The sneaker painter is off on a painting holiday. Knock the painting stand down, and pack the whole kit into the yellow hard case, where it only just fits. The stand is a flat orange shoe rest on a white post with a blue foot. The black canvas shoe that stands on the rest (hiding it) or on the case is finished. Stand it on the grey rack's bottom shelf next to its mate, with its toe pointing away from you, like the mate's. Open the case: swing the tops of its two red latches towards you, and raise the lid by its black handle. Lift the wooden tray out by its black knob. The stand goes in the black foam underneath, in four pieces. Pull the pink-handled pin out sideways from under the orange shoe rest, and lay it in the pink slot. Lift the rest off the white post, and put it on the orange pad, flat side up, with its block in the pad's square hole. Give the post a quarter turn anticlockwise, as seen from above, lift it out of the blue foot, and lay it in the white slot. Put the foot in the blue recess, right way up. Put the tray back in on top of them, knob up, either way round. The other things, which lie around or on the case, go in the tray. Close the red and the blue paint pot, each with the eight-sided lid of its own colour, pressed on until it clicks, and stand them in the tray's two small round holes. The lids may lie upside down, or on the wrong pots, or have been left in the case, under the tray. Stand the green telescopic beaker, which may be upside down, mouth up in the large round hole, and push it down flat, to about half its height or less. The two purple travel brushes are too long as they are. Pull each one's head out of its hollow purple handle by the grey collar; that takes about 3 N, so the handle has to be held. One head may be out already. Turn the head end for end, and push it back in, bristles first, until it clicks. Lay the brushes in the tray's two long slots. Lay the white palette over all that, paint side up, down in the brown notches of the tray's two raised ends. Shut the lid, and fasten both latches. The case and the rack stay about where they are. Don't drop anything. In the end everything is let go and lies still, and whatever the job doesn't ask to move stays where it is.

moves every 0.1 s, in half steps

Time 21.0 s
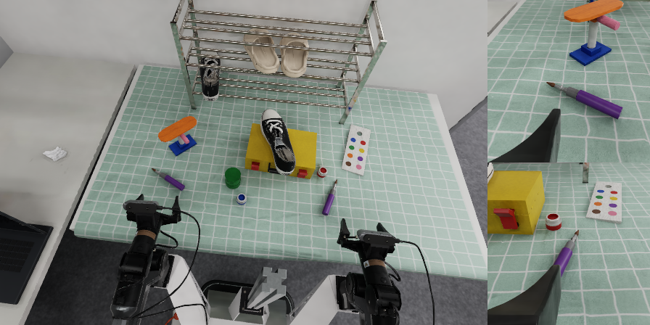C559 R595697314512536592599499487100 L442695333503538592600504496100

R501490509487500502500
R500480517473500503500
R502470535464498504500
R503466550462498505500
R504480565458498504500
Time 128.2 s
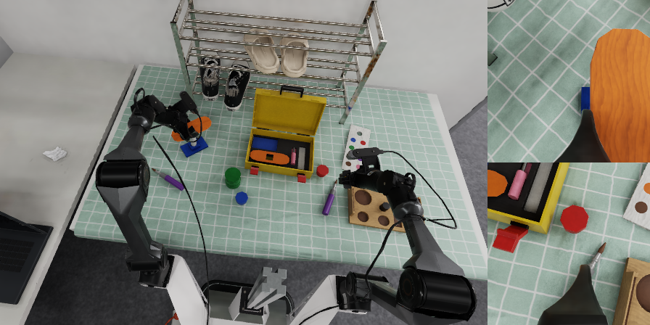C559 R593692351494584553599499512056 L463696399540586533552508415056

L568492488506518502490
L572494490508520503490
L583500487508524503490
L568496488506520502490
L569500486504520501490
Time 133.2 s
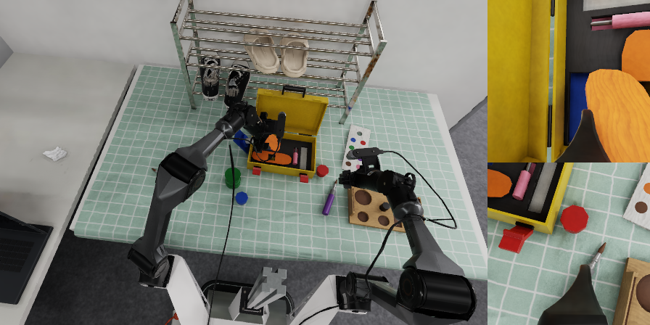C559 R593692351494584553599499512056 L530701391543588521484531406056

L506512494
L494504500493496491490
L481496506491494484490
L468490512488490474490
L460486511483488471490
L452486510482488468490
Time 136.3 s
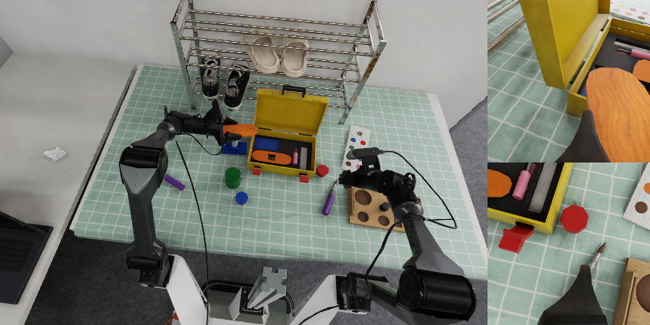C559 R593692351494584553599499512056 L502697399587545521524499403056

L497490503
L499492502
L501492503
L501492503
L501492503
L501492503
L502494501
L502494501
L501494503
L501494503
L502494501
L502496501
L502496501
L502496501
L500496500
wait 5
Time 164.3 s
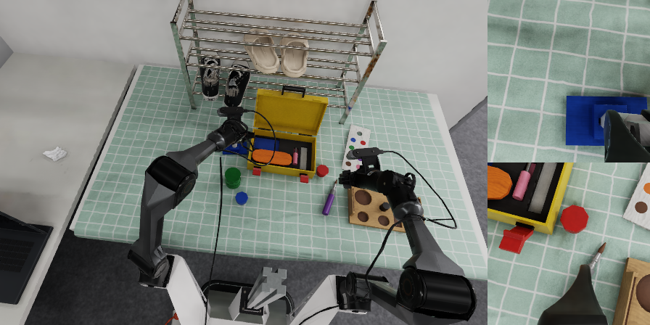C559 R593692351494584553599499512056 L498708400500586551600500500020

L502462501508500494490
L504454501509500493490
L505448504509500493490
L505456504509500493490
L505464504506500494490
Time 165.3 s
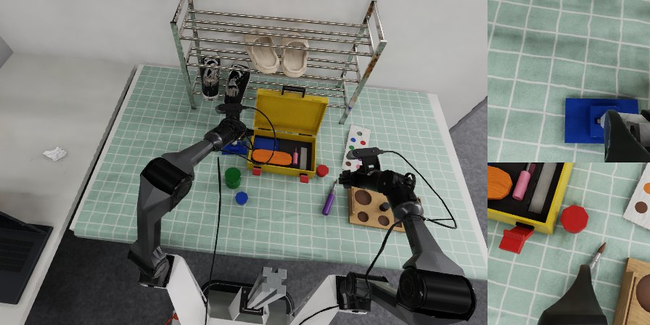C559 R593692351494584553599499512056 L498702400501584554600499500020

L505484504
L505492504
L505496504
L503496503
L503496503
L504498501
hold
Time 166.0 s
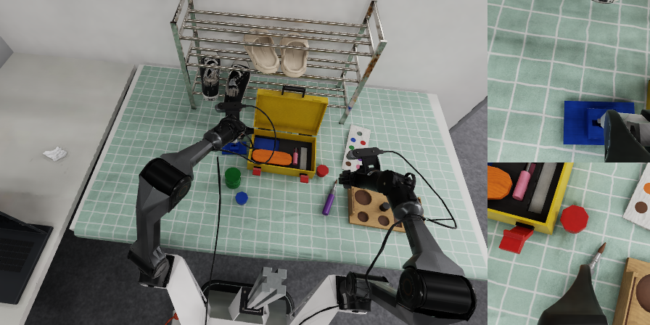C559 R593692351494584553599499512056 L498701400502584555600498501020

hold
hold
hold
R481502489505494498484 L516484485493504495490
R462504480512490496484 L530466468488508492490
R445504470517486495492 L545456450481514487490
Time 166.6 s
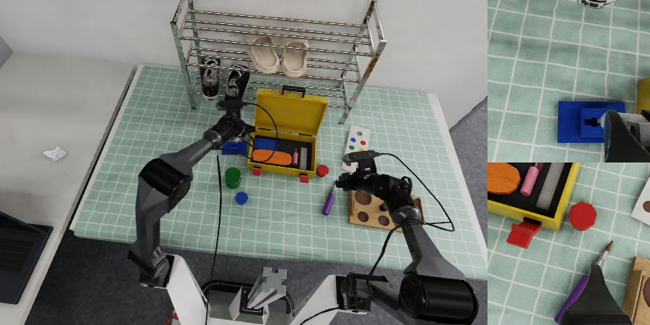C559 R589693349493583555599498515041 L500697399505584554600495499020

R440502466521486495500 L555458435476516483490
R438502465521486495500 L558462427473518482490
R435502462523486495500 L562478422471518481490
R432502459524486494500 L565490419471520481490
R437500462523486495500 L563498425472520484490
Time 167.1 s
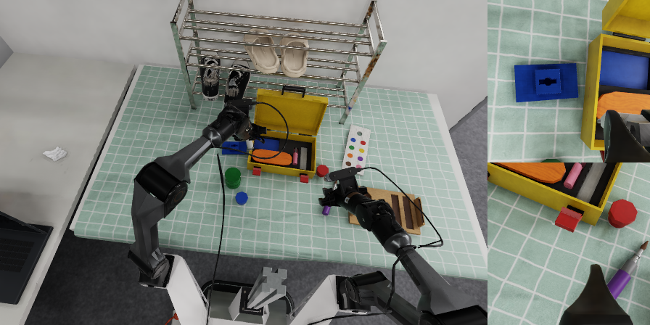C559 R575695340489576564596491526041 L512690388522590539598480491020

R437502462523486495500 L566504424472520484490
R437502462523486495500 L566504422471520481490
R439502463520488497500 L563506425473518482490
R451500470518490498500 L566506424473520482490
R466500475514494497500 L568504422471520481490
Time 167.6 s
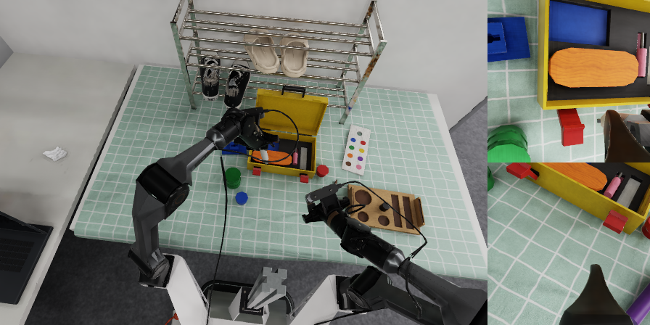C559 R561696333483567572592484536041 L524689375537590522593466485020

R477502481512498496500 L563504425473520482490
R491500490510500497500 L566508424471522481490
R505500498505504498500 L566514422470522483490
R510502501501504496500 L563514425470522483490
R513504500501504496500 L564512421470522483490
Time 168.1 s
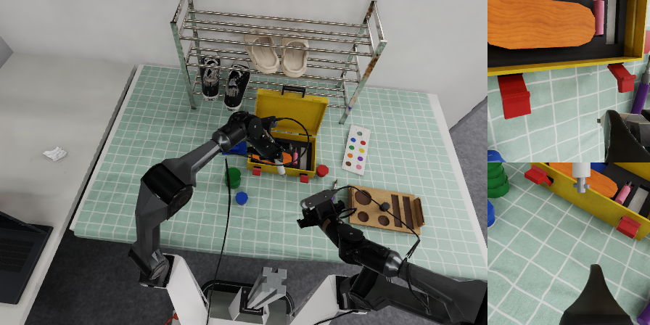C559 R557695331481563575591483537041 L536689363550586503585451481020

R513504500502504494500 L567512420471522481490
R513504500502504494500 L564510423470520483490
R508502501 L561518426472520484490
R504500501 L557522431474520484490
R502500501 L550526437476518485490
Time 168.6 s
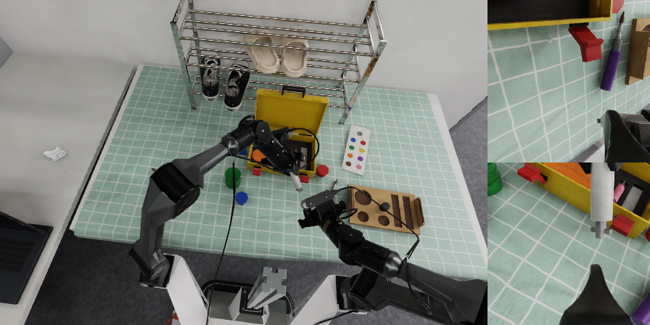C559 R559695331484563576592481535041 L547690352560579486576438480020

L544526443479516488490
L529522455482512491490
L523524459485510495490
L519526464485508495490
L518526466487508495490
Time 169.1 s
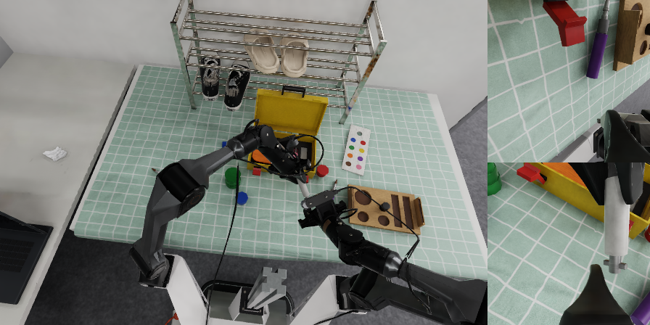C559 R559695331484563576592481535041 L553692346564574477571433481020

L518526468487508495490
L516524472488506498490
L516524472488506498490
L516524472488506498490
L513520475489506496490
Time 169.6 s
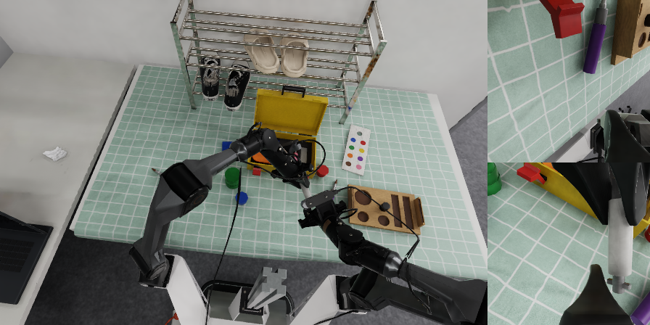C559 R559695331484563576592481535041 L555694343564571473569430481020

L509518480491504497490
L506516483492504499490
L504516484494504500490
L504516484494504500490
L504514484494504500490
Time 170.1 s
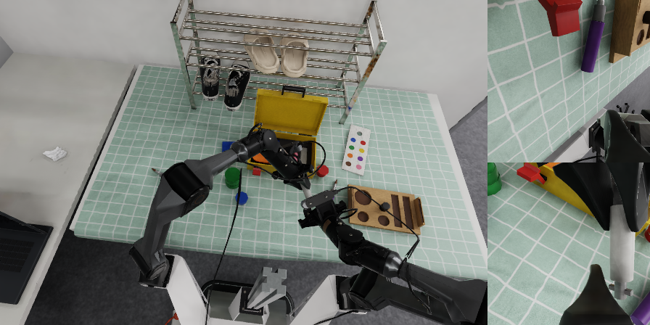C559 R559695331484563576592481535041 L556695343565570471568429482020

L503512486494502500490
L501508490
L500504494
hold
hold
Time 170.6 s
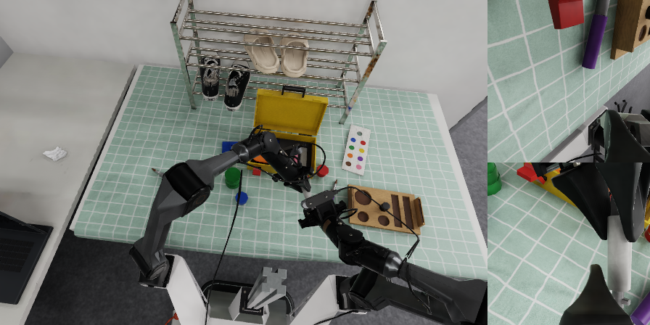C559 R559695331484563576592481535041 L556696341565569469568429483020

hold
R499508508
R499514515497500501500
R496516516
R495516513
R495512509
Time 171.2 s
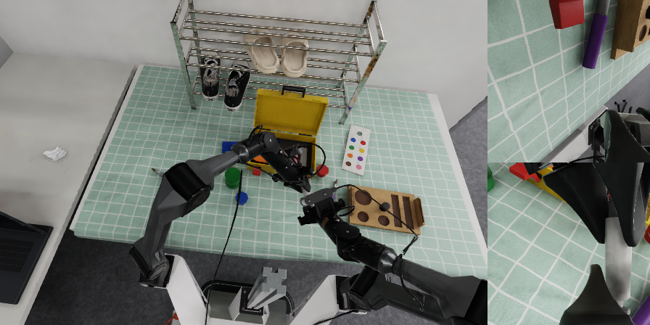C559 R559698334485564576592480534041 L556696341565569469568429483020

R495514509
R494514511
R496516511499500504500
R495512507
R497508503
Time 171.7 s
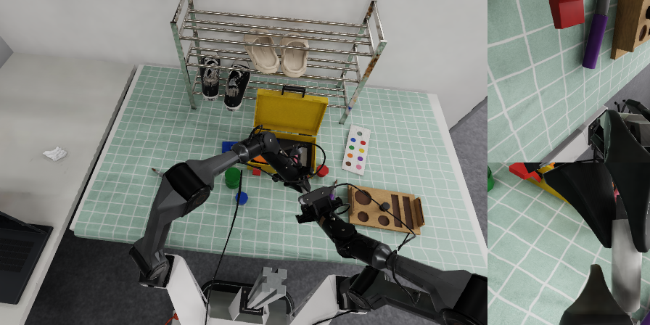C559 R558700336484563576592481535041 L556696341565569469568429483020

R497504501
hold
R498504499
R499504497497498503460
R499502497499498502460
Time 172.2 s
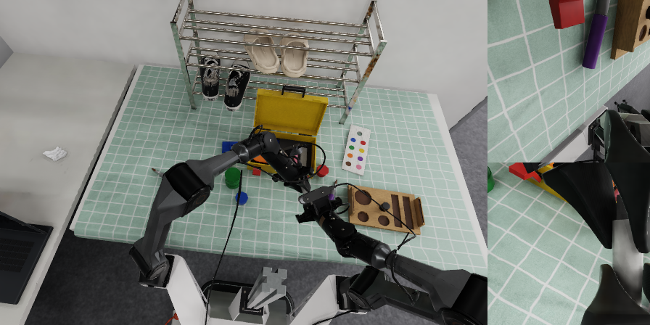C559 R558700336484564575592482535022 L556696341565569469568429483020

R499502497499498502475
R500500500500500500482
R500500500500500500482
R500500500500500500482
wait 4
L500500500500500500516
L500500500500500500516
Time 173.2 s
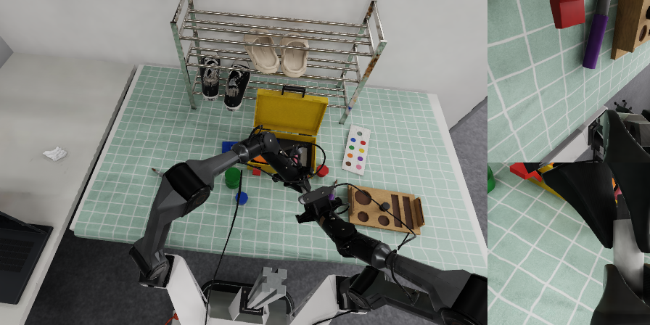C559 R558701336483564575592483535019 L556696341565569469568429483027

L500500500500500500513
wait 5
L481480510
L462460518
L443462535506496506500
L428468553514490514500
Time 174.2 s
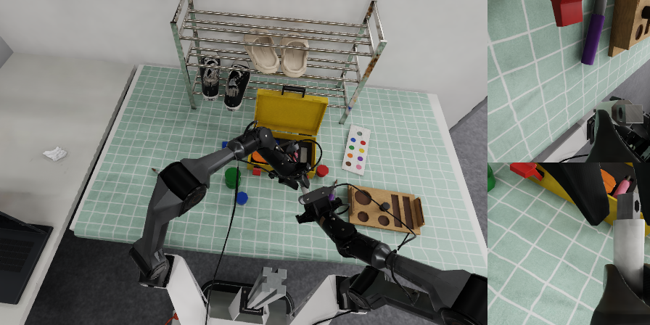C559 R558701336483564575592482535019 L552692344565570470569429483034

L436482549516490514500
R502488501497502501490 L438502554519488518500
R506478500493506502490 L437518558522484521500
R508474501493506502490 L444524554522484521500
R510472527486512503490 L442526560524482521514
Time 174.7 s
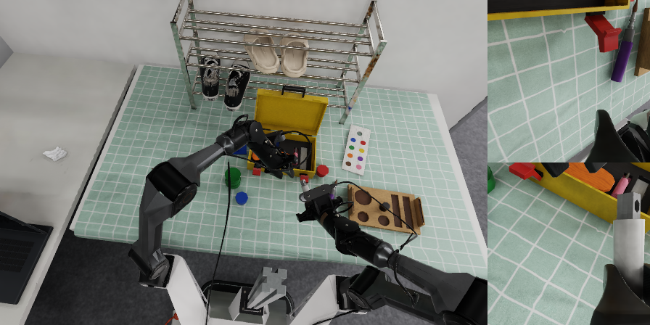C559 R559699336485567573593485534019 L541693353557580484578440480037

R513474553480520503490 L440526568528480523514
R509480557480518503490 L445522563525482520507
R508488560475518504490 L442522566527480520500
R509490565473520505490 L437522569529480521500
R507490558475518504490 L444518563526482518500
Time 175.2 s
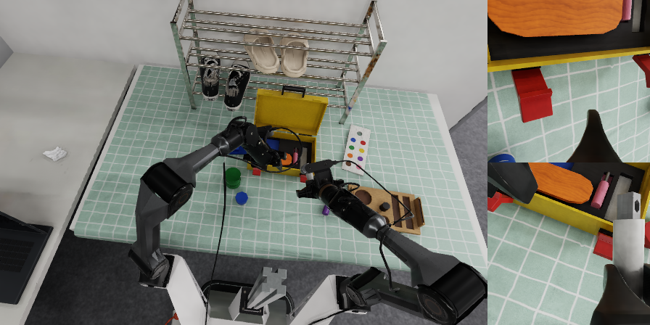C559 R561695349493578563597492521019 L531699363546589503587455480047

R506498560475518504490 L442518566527482518500
R507504564473520505490 L439520569529480521500
R508506556476518506490 L444516563527482518500
R507514558475518506490 L440516566529482521500
R507524562473520505490 L437518569531480522500
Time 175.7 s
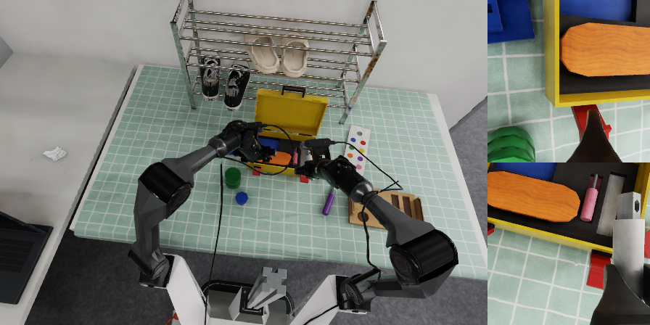C559 R563697362498587549600497508019 L521704374533592521594471483047

R505524557475518506490 L444514563527482518500
R505532557476518506490 L443516564527482518500
R506538560476520506490 L440516566527482518500
R505540557476518506490 L444518563526484518500
R504538553476518506490 L444520561525484520500
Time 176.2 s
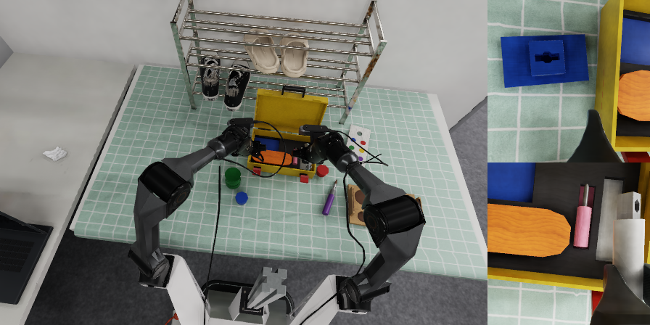C559 R564705375501594533600501495019 L510707384518590540598485490047

R504534548479516505490 L450522556523486519500
R504528542482514504490 L455522550520486516500
R502522535485514505490 L461518543517490512500
R502516524488512504490 L469514533514492509500
R500514513490508503490 L473512528512494508500
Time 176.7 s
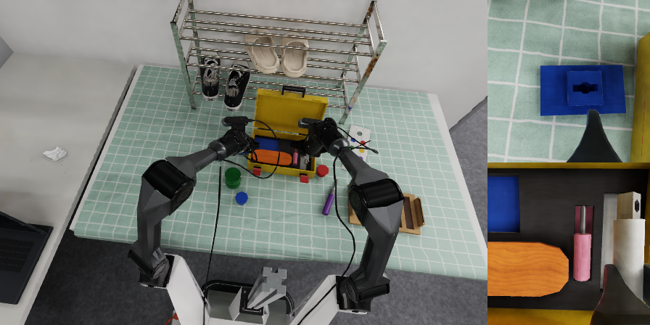C559 R565711383502598522599501486019 L504710391506586550600495496047

R500514506493506502490 L476510525510494508500
R499514502493504502490 L479510524508494507500
R499514502493504502490 L479510522508496507500
R499514502495504502490 L480510520508496507500
R499514502495504502490 L480510520508496507500
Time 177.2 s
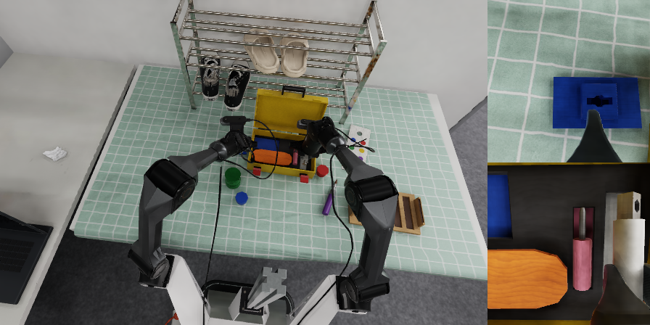C559 R565715383503598517599500485019 L501711394501584554600499499047

R499510502495504502490 L482508519507496505500
L486508514505498504500
L490506511
R500494500 L491506507
R498494499 L491506507
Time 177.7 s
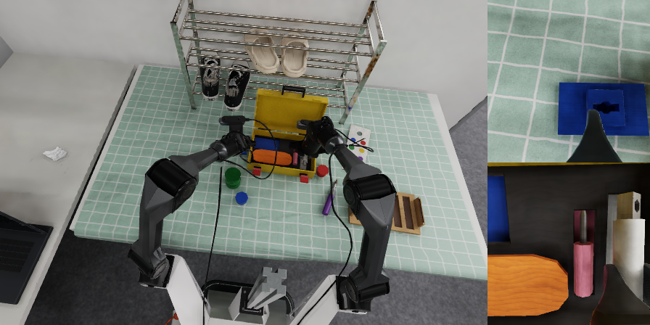C559 R565717384502599516599500484019 L500712396500583556600500500047

R500496500 L493506508
L493504508
L494504506
L497502503
hold
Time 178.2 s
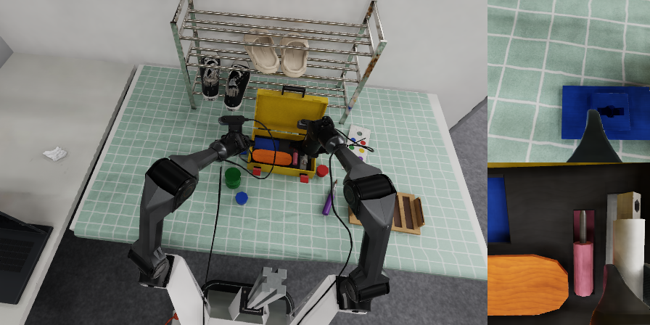C559 R565717384502599516599501483019 L499712396499582557600501500047

hold
hold
R500504500 L499514504
R501510498499498497490 L497528508
R503516497497498497490 L498540512
R502520494494498498490 L498542512
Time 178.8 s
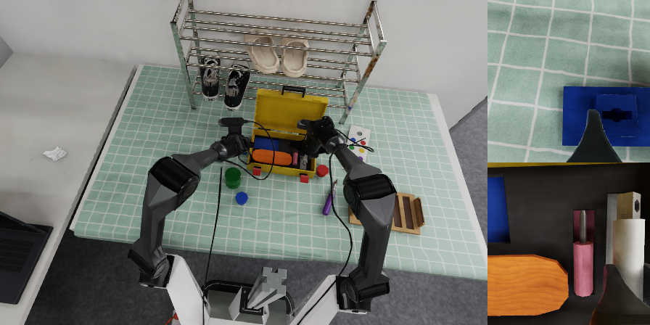C559 R565717384502599516599501483019 L498717398499583557600501500047

R502520494494498498490 L499534510
R502522494494498498490 L499524508
R502522494494498498490 L500520506
R503518497 L499512504
R503514497 L499506502
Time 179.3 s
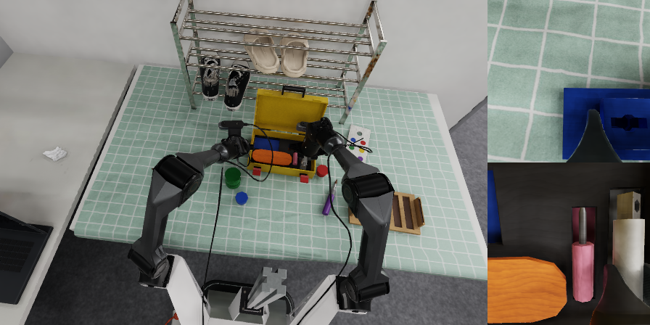C559 R565720383503599513599500483019 L498722399499582557600501500047

R501508498
R501506504501498498490
R503508510503498499490
R502508511504498499490 L500500500500500500460
R504508512 L500500500500500500460
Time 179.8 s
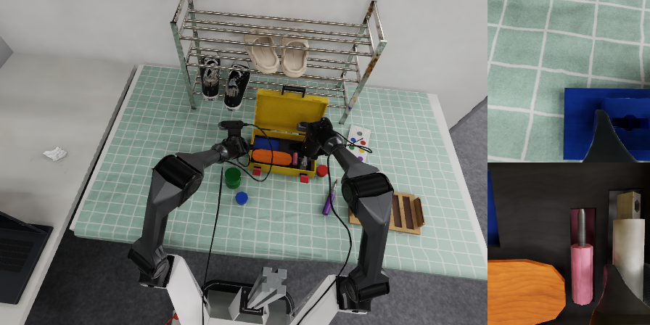C559 R566720384503599513599500483019 L498722399499582557600501500036

R504506512 L500500500500500500465
R502506511 L500500500500500500465
R500506506509496499490 L500500500500500500465
R496506505513496498490
R495508502518496498490
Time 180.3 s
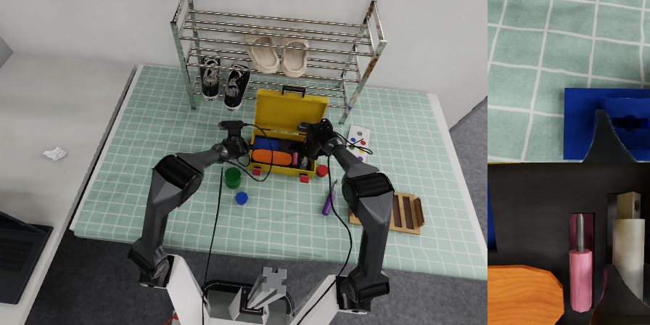C559 R566721384502599516599500483019 L498722399499582557600501500036

R495504502520496497490
R497500503516496497490
R497500503510496497490
R497502503505496498490
R496502501
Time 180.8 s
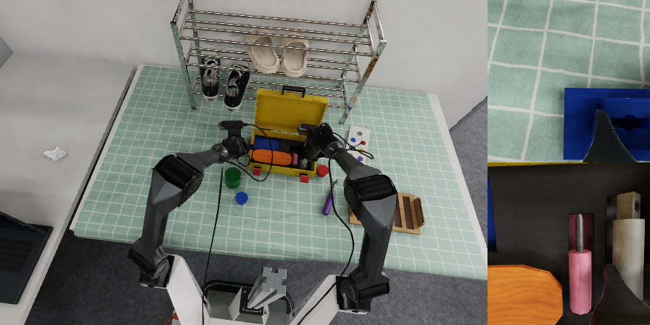C559 R566722384503597522599501483019 L498722399499582557600501500036

R495500502
R497500501
hold
hold
hold
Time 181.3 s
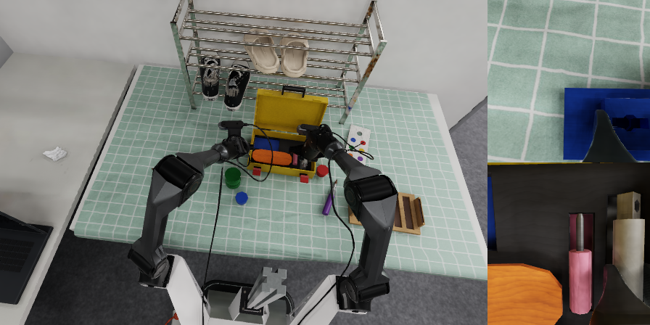C559 R566722384504597523599500484019 L498722399499582557600501500036

hold
R499500502500500500514 L501482503503500497490
R499500502500500500509 L502466505506500496490
R499500502500500500507 L502438505506500494490
L502412505506500494490
L502414505508500494490
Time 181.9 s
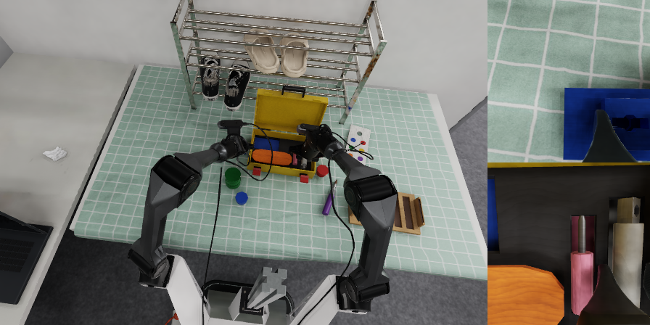C559 R566721385503597524599500485028 L498719398499583556600501500036

R501478498502500501500 L511380506508500494490
R499452497504500501500 L518350509508502494490
R519438483506500502500 L546354508506506496490
R537434469 L568374505504510495490
R547442457503502499500 L583402500503514497490
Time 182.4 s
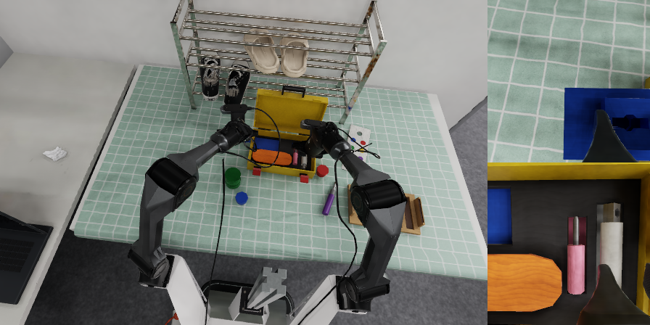C559 R568712383503596529599502485028 L502701400499583556600502499036

R564464446 L595432496501516498490
R570478440499502497500 L597456497498518499490
R574486437501502498500 L601466496498518499490
R550490461 L573466497501512498490
R550494463504500501521 L569472497501512498490
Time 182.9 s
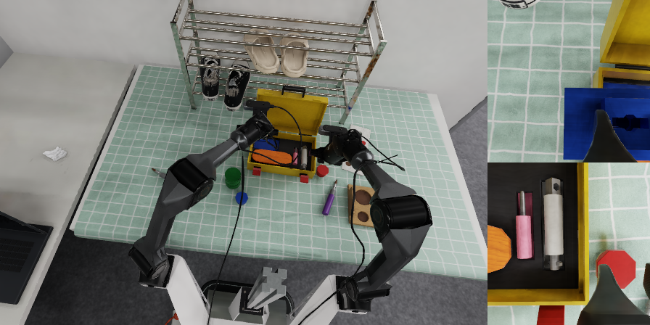C559 R580707373505595530599500484033 L519700400502585552599504490036

R555500458504500501521 L570480500501512498490
R566502447506500500511 L580484501500514500490
R550502461 L567480496501512498490
R550500463 L544498495499508497490
R555500458504502501500 L526516499499504497490
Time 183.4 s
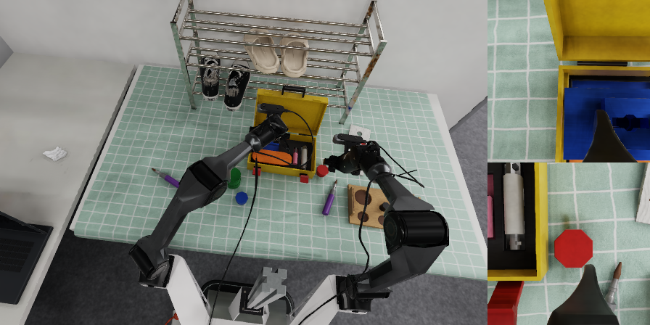C559 R592706365505594533599500484049 L529706399501588548598507484036

R566502447506502500500 L517532506498502499490
R548502460 L517516506
R548502460 L516502514502502494490
R556500456504502501500 L518488521505502493490
R568500448506502500500 L518494526504504495490
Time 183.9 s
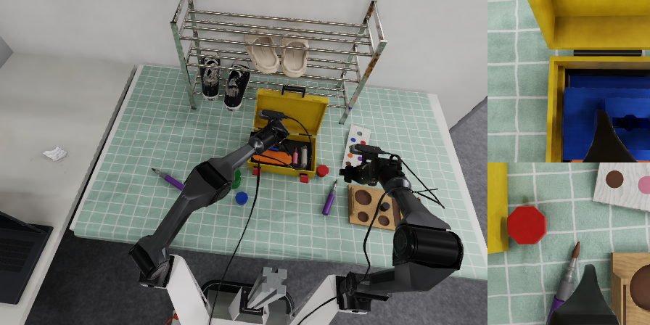C559 R603706355506593535599500483049 L530714400499589545598509484036

R548502460 L515492518
R548502462 L508490507
R553502458504502499500 L507474505
R566502447 L507470505
R548502460504500499500 L507470505
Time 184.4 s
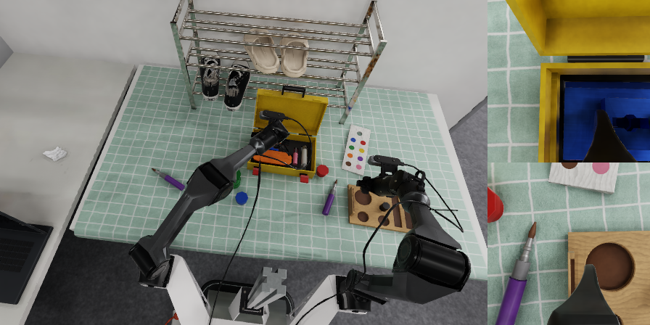C559 R615707346507592538598499483049 L531717401499590545598510483036

R546510461506500500500 L508470503
R546518461 L508472503
R548522460 L505474504
R542518466504502499500 L505478504
R530512477 L504482501
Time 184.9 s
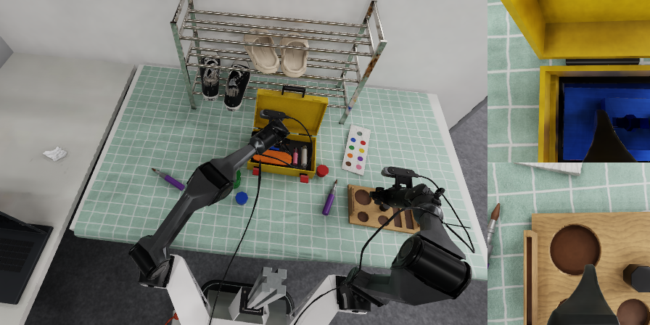C559 R624709340507591540599500483049 L531716402499589545598510482036

R522514480 L504484501
R519516483 L502486501
R516516485 L502492501
R514516486
R514518486
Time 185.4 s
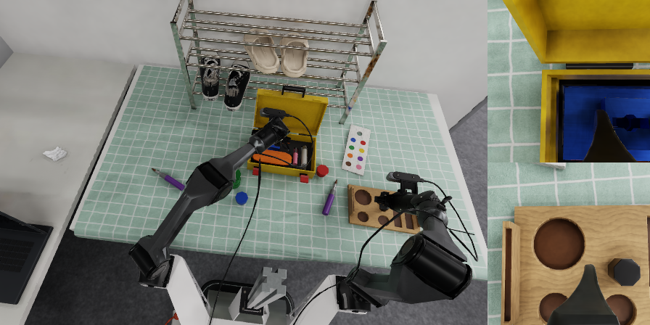C559 R628711337508590542599499483049 L531714402500589546598509482036

R511520487
R511520487501502504500
R508518488
R505514491
R502510494
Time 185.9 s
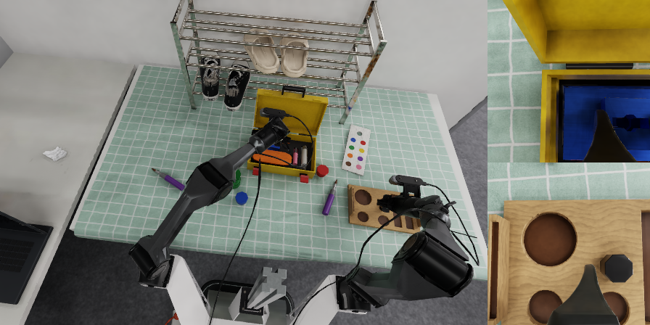C559 R630712335508590543599499484049 L531714402500589546598509482036

R500510494
R499510496
R498510495
R498510495
R499506496
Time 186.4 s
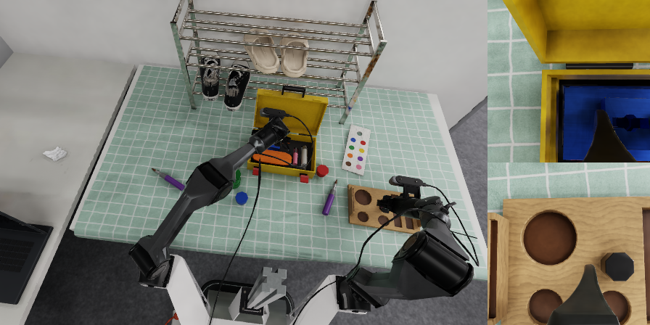C559 R630713335507590542599500483049 L531714402500589546598509482036

R501504498
hold
hold
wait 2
R500522506 L497506503498498499490
R502542513 L494512504496498499490
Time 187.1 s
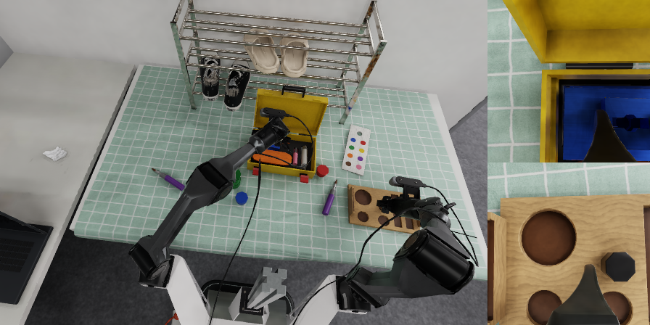C559 R630715335507590542598501482049 L531714402501589545598508482036

R503550516 L495510502
R502544518501498498500 L495508502
R502526513 L497514503
R499510508 L497518501497500503490
R496502505 L498524499
